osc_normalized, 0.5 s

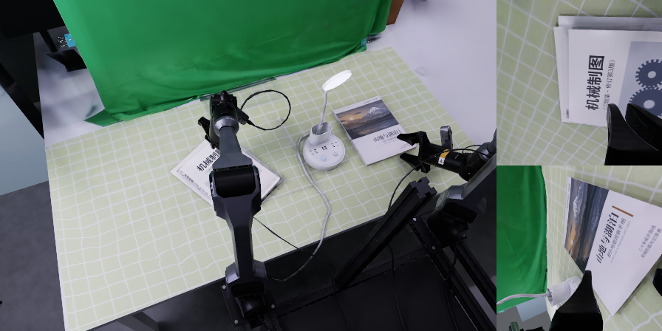R 255 -319 52, 80 30 -52, -48 -20 -86, 71. L 403 248 118, 14 10 -99, -85 -50 -17, 14. Camera -208 366 1040, 49 -17 -86, -33 -94 0

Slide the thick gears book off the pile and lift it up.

[0.058, 0.214, 0.270, -0.061, -0.094, -0.042, -0.31, 0.277, 0.171, -0.084, -0.005, -0.009, -0.019, 0.76]
